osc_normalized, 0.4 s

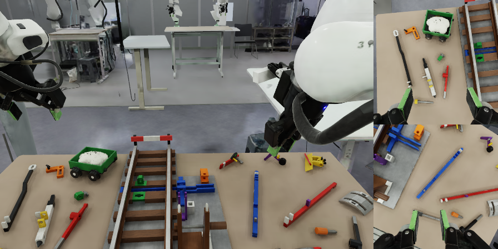R 415 -232 251, 31 15 -94, 49 -87 2, 33. L 452 304 309, 45 0 -89, -1 -100 0, 82. Camera -108 -34 557, 90 1 -43, 1 -100 -1

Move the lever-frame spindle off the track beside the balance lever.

[-0.082, 0.172, -0.185, 0.018, 0.045, 0.436, 0.21, 0.000, 0.000, 0.000, 0.000, 0.000, 0.000, -0.99]
